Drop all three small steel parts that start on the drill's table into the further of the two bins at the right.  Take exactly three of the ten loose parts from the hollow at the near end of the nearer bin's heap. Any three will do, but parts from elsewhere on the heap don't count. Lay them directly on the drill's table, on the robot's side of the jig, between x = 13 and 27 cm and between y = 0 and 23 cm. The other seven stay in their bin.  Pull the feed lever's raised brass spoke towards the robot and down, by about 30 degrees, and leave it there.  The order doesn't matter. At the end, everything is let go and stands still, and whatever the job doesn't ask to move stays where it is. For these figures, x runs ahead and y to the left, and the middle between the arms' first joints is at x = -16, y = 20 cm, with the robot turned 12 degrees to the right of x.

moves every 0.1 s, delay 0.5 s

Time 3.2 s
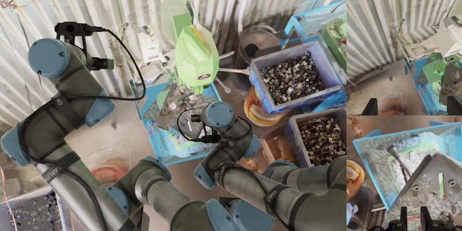C568 R529794363498596529400499498021 L440701370501587550600500498087

hold
hold
hold
R501509502500498500500
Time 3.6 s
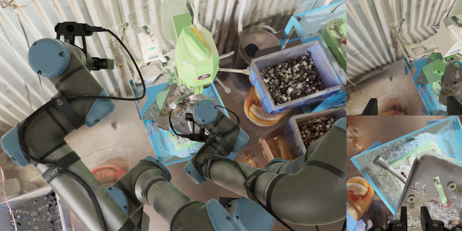C568 R527799364503597525401500513021 L440701370501587550600500498087

R501518504500496500500
R502523505500497500500
R501521505
R501515504
R501512503
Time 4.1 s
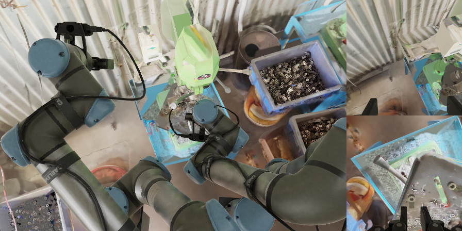C568 R526799364503597526401500512021 L440701370501587550600500498087

R501505501500500500480
R501502500500500500480
R500500500500500500480
R500500500500500500490
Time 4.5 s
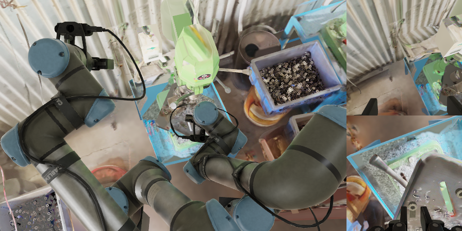C568 R527807366502597526400500509021 L440701370501587550600500498087

R500500500500500500490
R500500500500500500490
hold
R502486500
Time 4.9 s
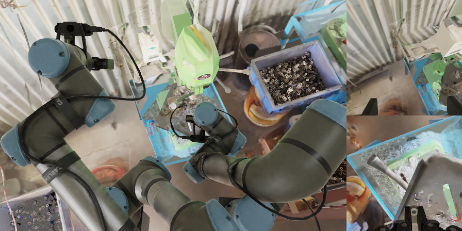C568 R527808366502597526400500509011 L440701370501587550600500498087

R503473500
R526473506500498500490
R549485511
R569500515499496499490
R571505516499496499490
R571512519499493498490
R570514522498490498490
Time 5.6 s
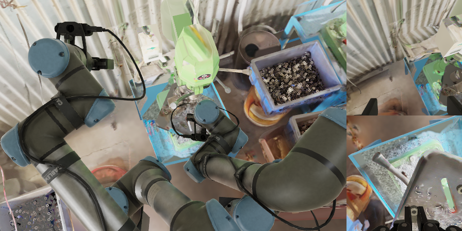C568 R529801366502597526400500508011 L440701370501587550600500498087

R566518529497484497490
R564520533496480496490
R560524538496475495490
R558525540495471494490
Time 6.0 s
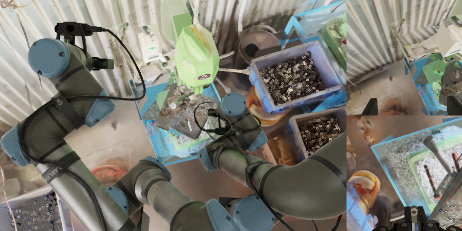C568 R555802372502597525400502503011 L440701370501587550600500498087

R554528543494467494490
R551529545494465494490
R549531546494464495490
R549531547494463496490
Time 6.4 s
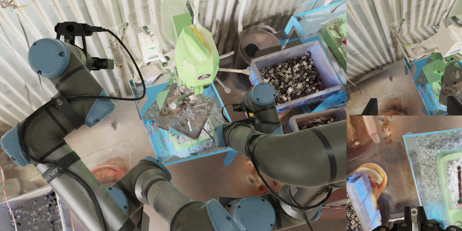C568 R578809383502598521402506479011 L440701370501587550600500498087

R550531547493462496490
R550531547493462497490
R548533546494464498490
R548535545494465499490
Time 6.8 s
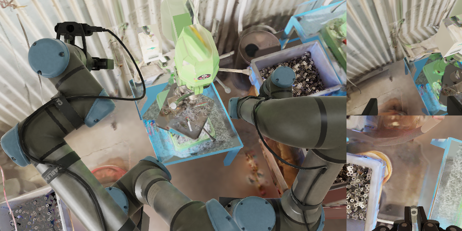C568 R597820399501599514421510439011 L440701370501587550600500498087

R543543541495470499490
R541549538496474499490
R532553530497483500490
R527551524498488500490
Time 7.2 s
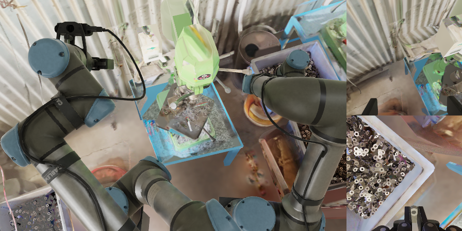C568 R616831417500600506459506409011 L440701370501587550600500498087

R517541515499493500490
R512532511499495500490
R506516505500498500519
R503507502500500500519
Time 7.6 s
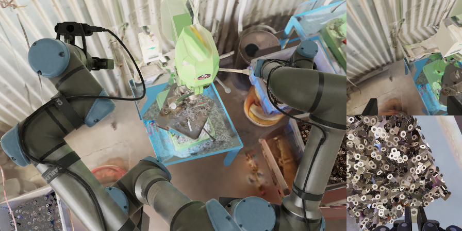C568 R630847431500600501492501400011 L440701370501587550600500498087

R501501499500500500519
R501499501500500500510
R501499501
R500500500
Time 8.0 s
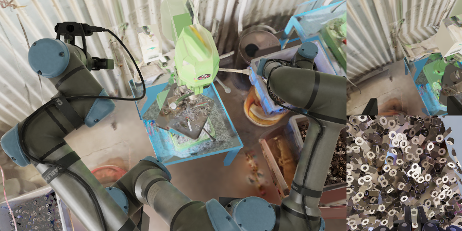C568 R635860436500600500499500400011 L440701370501587550600500498087

hold
R502488495499496500500
R504475490499493500500
R510455478497485501500
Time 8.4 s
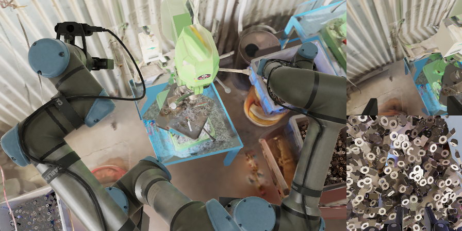C568 R635860436500600500499500400030 L440701370501587550600500498087

R514446469496480501500
R521448455495474502500
R524456447496472502500
R529471439496472503500
R530480436496472503500
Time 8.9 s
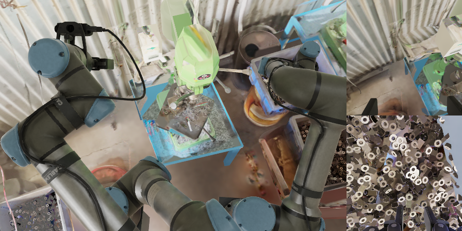C568 R637852432500600498507498400030 L440701370501587550600500498087

R532492433495474503500
R532496432496474504500
R531501432496475504500
R530502432496475505500
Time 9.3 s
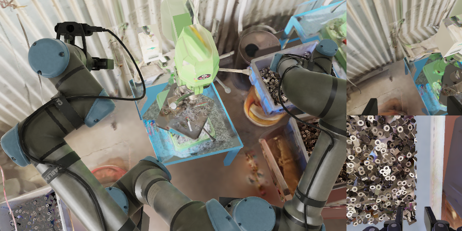C568 R645836414498600492540494409030 L440701370501587550600500498087

R528504431496475505500
R527506430496475505500
R525509430496475505500
R524511431497475505500
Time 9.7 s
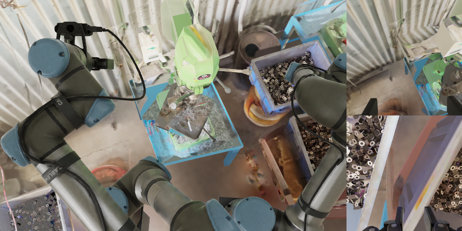C568 R656834389497599486568492427030 L440701370501587550600500498087

R520513436497478506500
R516514442497480505500
R511511457498486504500
R507510466498489503500
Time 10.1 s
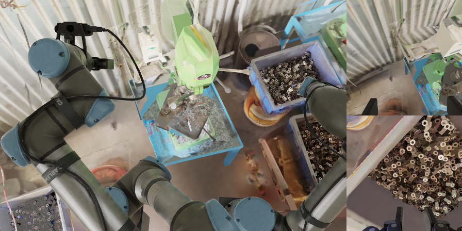C568 R666836364496598480588494452030 L440701370501587550600500498087

R503506483499495502500
R501503493
hold
hold
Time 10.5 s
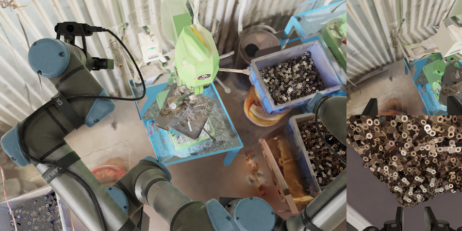C568 R672841342496597476597498476030 L440701370501587550600500498087

hold
R501512498499494500500
R502523495497488499500
R504541491494478498490
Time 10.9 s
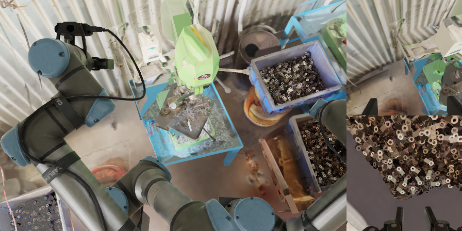C568 R673842338495597475598500481030 L440701370501587550600500498087

R505551488491472498490
R505554488490471499490
R504549489490474500500
R503536493492481500500
R502529494494485501500
R501514498497493500500
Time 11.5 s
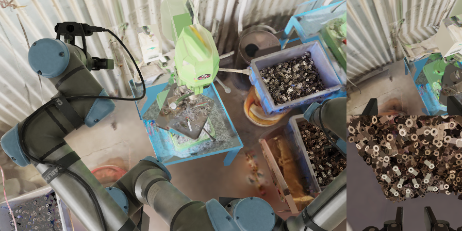C568 R675854335503595469600498503021 L440701370501587550600500498087

R500507499499497500500
hold
hold
hold
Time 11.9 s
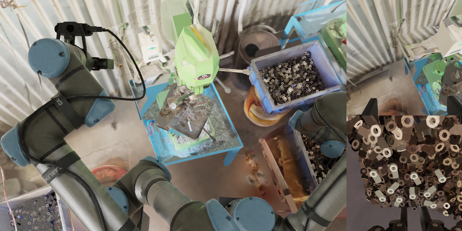C568 R676869332513591461595499530020 L440701370501587550600500498087

hold
R501508497
R503516494
R504520492
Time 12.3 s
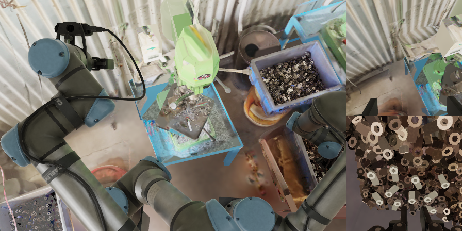C568 R676870332514591460595500532020 L440701370501587550600500498087

R504519492
R503516493
R503514494
R502510495
R502508497
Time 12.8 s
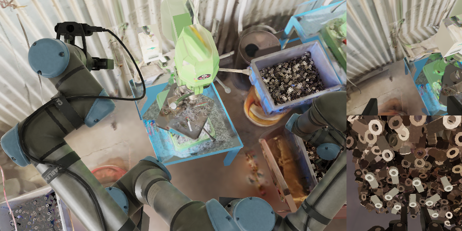C568 R677875330514591460594500533020 L440701370501587550600500498087

R501504498500500500481
R501501499500500500481
R501499500500500500481
R501499500500500500490
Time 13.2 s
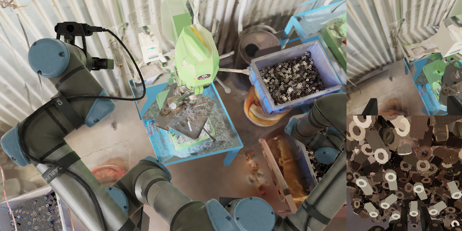C568 R677880328514591460594500533020 L440701370501587550600500498087

R501499500500500500490
R501499500500500500490
R499487505
R497474511
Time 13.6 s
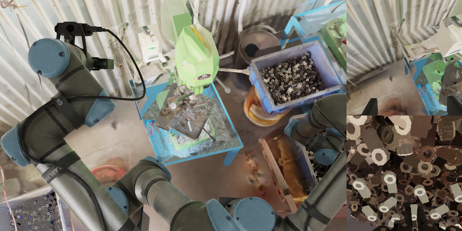C568 R677881328514591460594500533011 L440701370501587550600500498087

R495452518502505499490
R495440521504510498490
R496429521507517496490
R496428520509520495490
R485430519510525494490
R474434518511529495490
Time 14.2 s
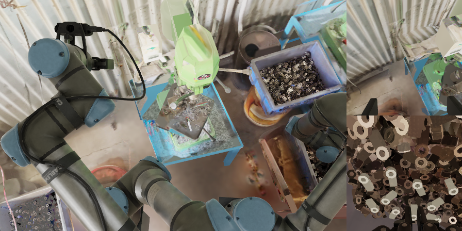C568 R677873330514591460595500532011 L440701370501587550600500498087

R456444516511532495490
R445453515512533496490
R434464512511533497490
R431470511511533498490
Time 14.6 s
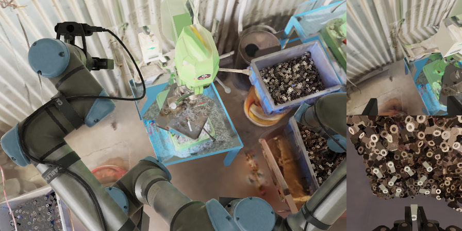C568 R675847338510594467599492508011 L440701370501587550600500498087

R429476510509533499490
R427478509509533499490
R427480509508532501490
R427480509508532501490
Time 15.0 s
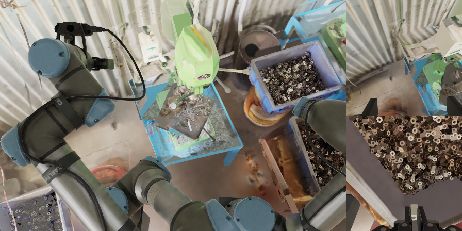C568 R657829343504597478593489465011 L440701370501587550600500498087

R427480509507532503490
R427479508507532503490
R427479508506532505490
R427480508506532505490
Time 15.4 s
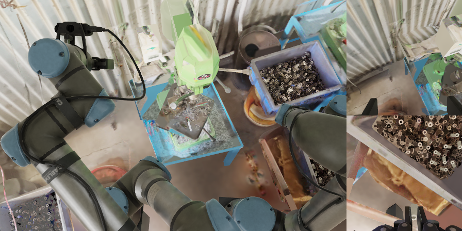C568 R630821346498599489571493430011 L440701370501587550600500498087

R427480508505532506490
R426480508505532506490
R427479508504532508490
R426480508504532509490
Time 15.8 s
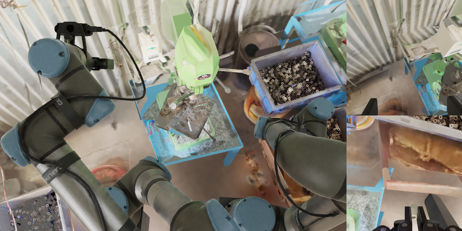C568 R604813349491600500537503407011 L440701370501587550600500498087

R427481508503532510490
R426482507503532510490
R426484507502532512490
R425486507502532513490
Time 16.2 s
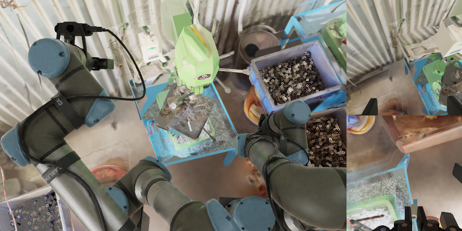C568 R577806352486598511496510401011 L440701370501587550600500498087

R432492506501529513490
R438497505501527512490
R454502503500520510490
R464504502500516508490
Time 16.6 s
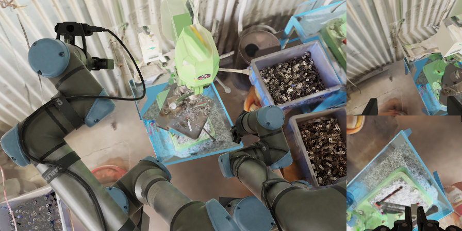C568 R551799355480595522455511411011 L440701370501587550600500498087

R482503500500508504490
R492502500500503501490
hold
hold
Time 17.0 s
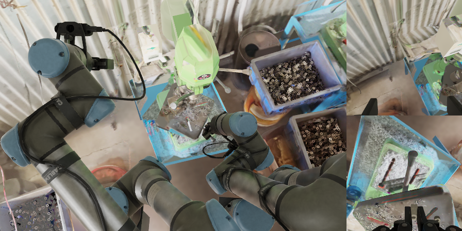C568 R528797358474591531427503432011 L440701370501587550600500498087

hold
hold
R498507502
R496514504
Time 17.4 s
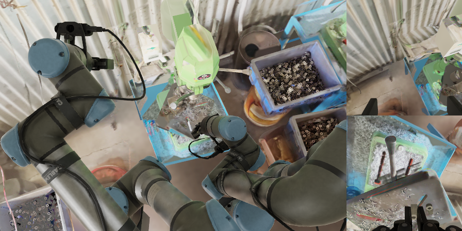C568 R523798358473591533422500437011 L440701370501587550600500498087

R495518506
R495517506
R496514505
R496512504
R497509503
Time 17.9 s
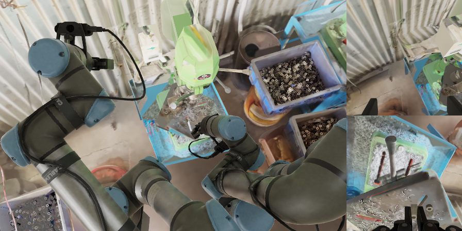C568 R523800359473591533422500437011 L440701370501587550600500498087

R498507503
R499503501500500500514
R500501501500500500510
R500499500500500500510
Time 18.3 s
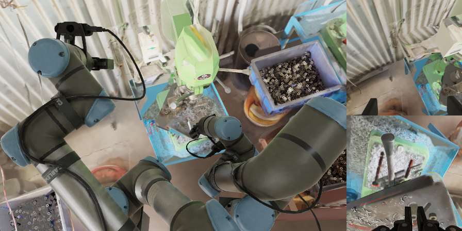C568 R521806360473591533422500437011 L440701370501587550600500498087

hold
hold
hold
hold
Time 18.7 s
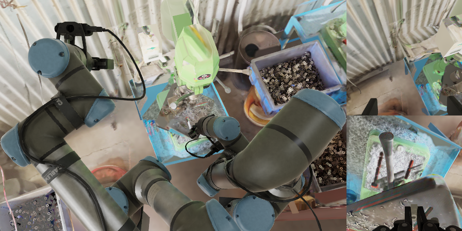C568 R521807361474591533422500437019 L440701370501587550600500498087

R502488496
R505477493
R492473493498489498500
R478479497495479495500
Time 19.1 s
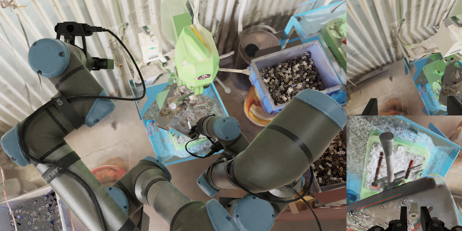C568 R521807361474591533422500437021 L440701370501587550600500498087

R471489501495476495500
R477495503496482496500
R489501502498491498500
R495500501499496499500
hold
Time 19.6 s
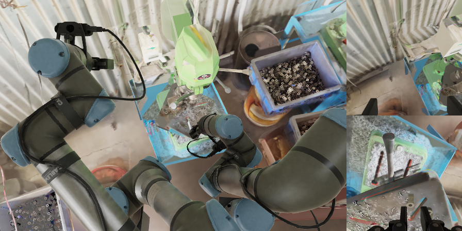C568 R518800359472592527431500428021 L440701370501587550600500498087

hold
hold
R498510501500498500500
R495519503500497500500
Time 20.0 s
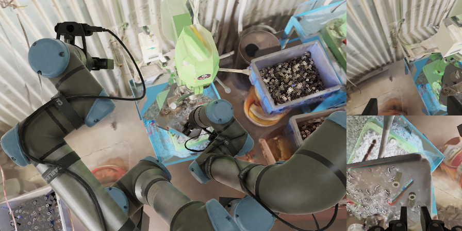C568 R512798360472594519443500418021 L440701370501587550600500498087

R494524504500497500500
R495521504
R496515503
R497511502
R498505501500500500480
R499502501500500500480
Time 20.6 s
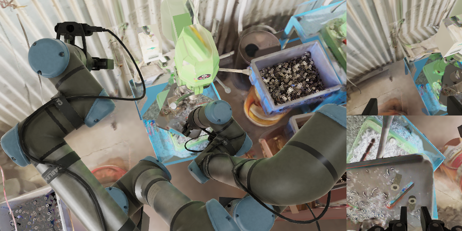C568 R511803360471594519445500416021 L440701370501587550600500498087

R499499501500500500480
R500499500500500500490
R500500500500500500490
R500500500500500500490
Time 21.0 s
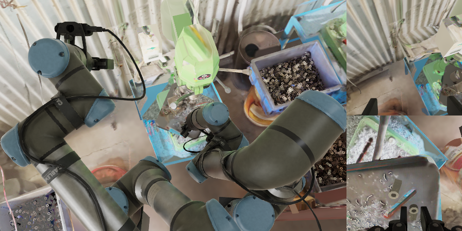C568 R510808361471594519446500416021 L440701370501587550600500498087

hold
hold
hold
R505487498
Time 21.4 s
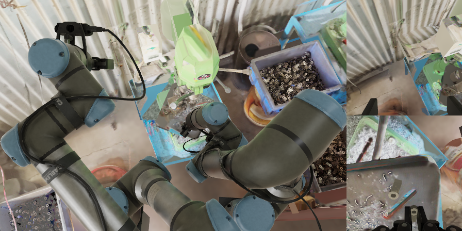C568 R510808361471594518446500416011 L440701370501587550600500498087

R509473496
R533473502500498499490
R554483508500497498490
R572497516500496497490
R572502518500496497490
R573508521499495496490
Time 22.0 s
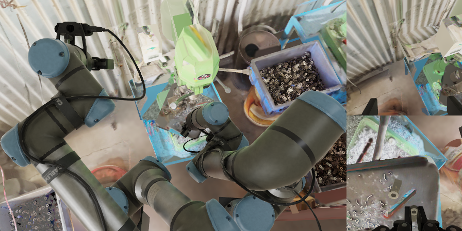C568 R511804361471594518446500416011 L440701370501587550600500498087

R573509521499495496490
R573511524499495496490
R571513526500494496490
R567517532499493495490
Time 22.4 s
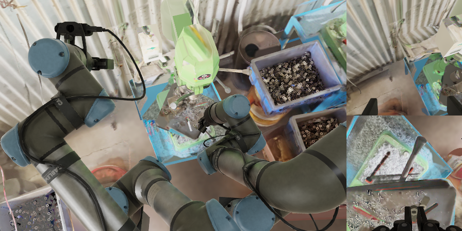C568 R533800365473595517449501414011 L440701370501587550600500498087

R565520535499492495490
R561523540498492495490
R559525543499492494490
R554528547498491494490
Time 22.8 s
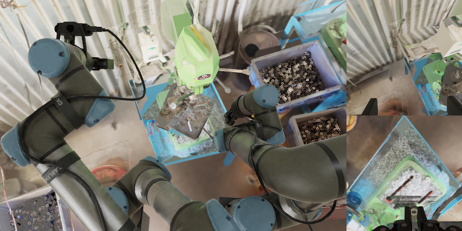C568 R559804374477596515455503411011 L440701370501587550600500498087

R551530549498491494490
R549531551498490494490
R548531550498491494490
R549531551497490494490
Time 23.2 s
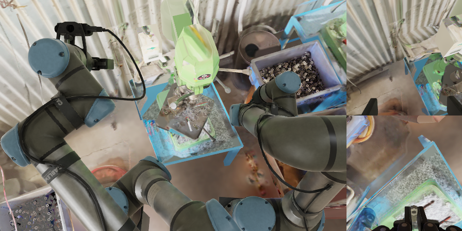C568 R582811388482598511465504406011 L440701370501587550600500498087

R549531551497490494490
R548533550497490494490
R547536548497491494490
R543543545497492495490
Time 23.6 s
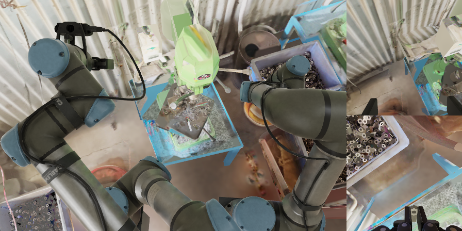C568 R600822406489599508477505403011 L440701370501587550600500498087

R541550542497493496490
R533553532498495498490
R527552525499496498490
R517543515
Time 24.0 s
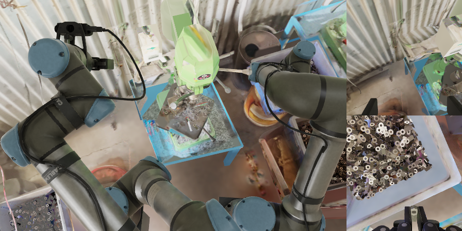C568 R618834425495600503490502401011 L440701370501587550600500498087

R513534512
R507518505499500500519
R504508501499500500519
R501501499499500500519
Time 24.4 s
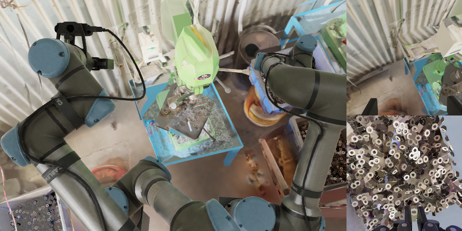C568 R630851438499600500497500400011 L440701370501587550600500498087

R501502499500500500510
R501501499
hold
R500501498
